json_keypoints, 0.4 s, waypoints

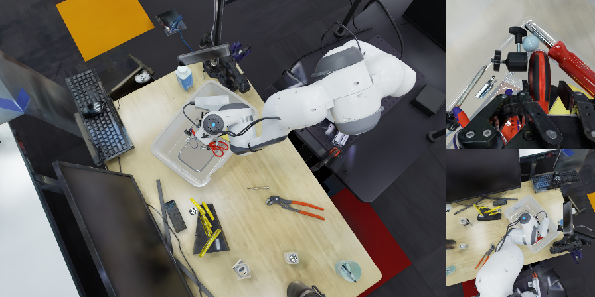R 436 -301 32, -24 -29 -92, -80 60 2, 44. Camera 719 84 1252, -18 -22 -96, -77 64 0
{"arm": {"points": [465.4, -265.4, 142.8, 461.6, -320.0, 31.3, 410.5, -281.3, 32.5]}}

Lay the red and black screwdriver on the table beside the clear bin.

{"arm": {"points": [464.9, -268.7, 134.5, 462.5, -324.7, 23.7, 411.4, -286.8, 23.9]}}
